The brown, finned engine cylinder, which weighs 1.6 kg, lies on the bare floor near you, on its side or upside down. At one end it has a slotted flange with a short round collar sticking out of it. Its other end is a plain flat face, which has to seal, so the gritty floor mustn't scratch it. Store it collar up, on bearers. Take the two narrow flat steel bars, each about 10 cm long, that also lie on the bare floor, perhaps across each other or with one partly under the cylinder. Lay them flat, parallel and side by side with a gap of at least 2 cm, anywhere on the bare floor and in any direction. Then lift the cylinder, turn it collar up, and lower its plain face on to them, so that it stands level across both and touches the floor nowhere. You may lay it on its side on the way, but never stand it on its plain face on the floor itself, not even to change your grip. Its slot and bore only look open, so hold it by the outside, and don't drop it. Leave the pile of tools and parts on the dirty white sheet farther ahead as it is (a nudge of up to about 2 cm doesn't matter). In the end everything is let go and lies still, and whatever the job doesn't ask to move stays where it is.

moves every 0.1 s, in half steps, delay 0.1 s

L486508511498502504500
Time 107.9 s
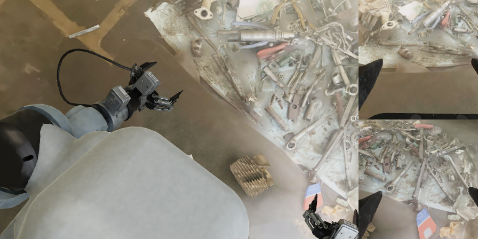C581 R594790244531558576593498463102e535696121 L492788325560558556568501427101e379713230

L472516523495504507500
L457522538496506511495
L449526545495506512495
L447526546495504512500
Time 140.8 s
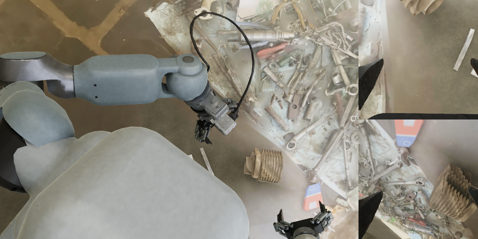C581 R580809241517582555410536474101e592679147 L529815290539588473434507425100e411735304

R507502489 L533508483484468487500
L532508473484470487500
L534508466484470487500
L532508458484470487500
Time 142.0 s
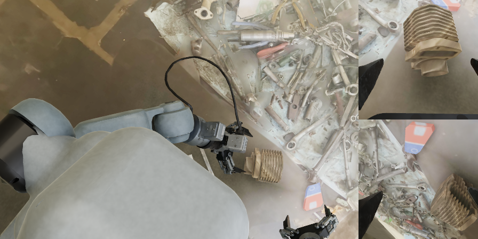C581 R582809238518582554413539471101e592677147 L548818274570569482480495402100e409744266

L509504485495492497500
Re506498508 L508502488496492495500e499500496
Re508498509 L507504486495492497500e497498500
R504498505 L506504482496496498500
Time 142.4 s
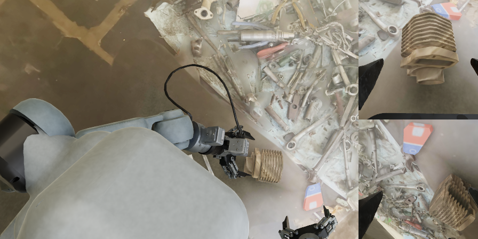C581 R582809238518582554413538470101e593677148 L550818271574566485487492401100e409744262

R504498505 L505502488
R504498505 L504500489
R503498503 L501502494
R503498503 L501502494
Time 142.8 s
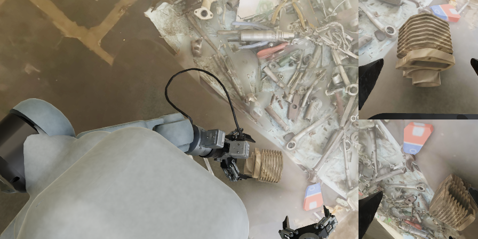C581 R582809238518582554413539470101e593677148 L550818270574565485488491401100e409744261

R503498503 L501500494
R503498503 L502500496
R503498503 L502500496
R503498503 L502500496
L502500496
L502500496
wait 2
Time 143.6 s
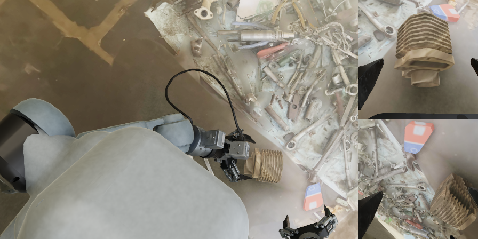C581 R582809238518582554413539471101e593677148 L551818270574565485488491401100e410744261

hold
L506508498500498500500
L513518497
L523534494
L533544499e536514522
L532546497e536512528
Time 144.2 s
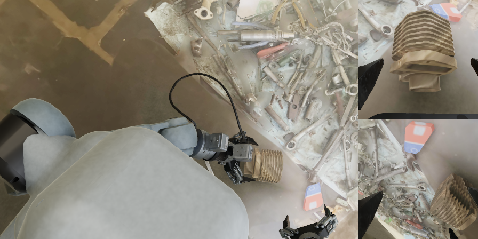C581 R582809238518582554413539471101e593677148 L554823268575565486489491401100e413745261

L526540497
L522532495
L513518500
L511516501e510502528
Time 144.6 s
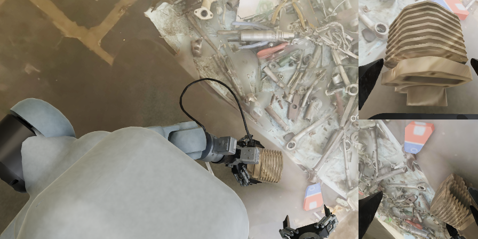C581 R582809238518582554413539471101e593677148 L559830267574565485489491401100e419747264

L514516501e511502532
L510516502
L507514502
L510512500
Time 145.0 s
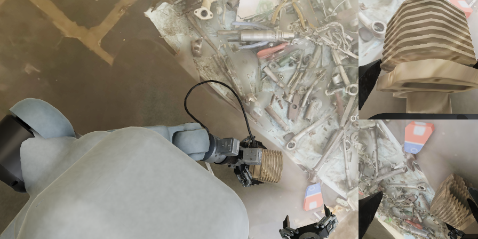C581 R582809238518582554413539471101e593677148 L561833267574565486489491401100e422748267

L512510498e511502522
L511510501e510500528
L505510503
L501506504500500500470
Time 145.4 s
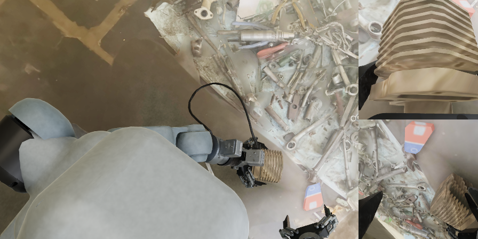C581 R582809238518582554413539471101e593677148 L563835266574565486489491401100e424748270

L500502503500500500470
L502498499500500500478
L500498500500500500478
L501498502500500500478
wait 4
L500488500
L500480500
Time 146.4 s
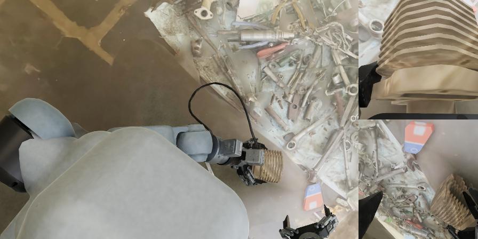C581 R582809238518582554413539471101e593677148 L563836267574566486489491401093e424748270

L504460502
L511444501
L516434500496496495490e484496518
L521428501493492495490e487496516
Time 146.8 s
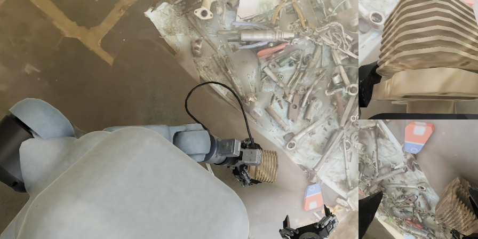C581 R582809238518582554413539471101e593677148 L559834267571569486491490401093e421748271

L514440499490490500490
L509450498485484504490
L502460499481478508490
L500462500479476509490
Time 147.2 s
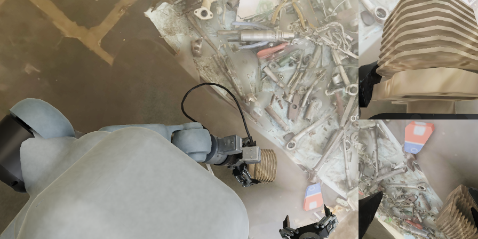C581 R582809238518582554413539471101e593677148 L556829266566574487502481402093e418747270

L500462500480476511490e502500480
L500464503479476512490e501500504
L498466501480478511490
L498466504482478510490
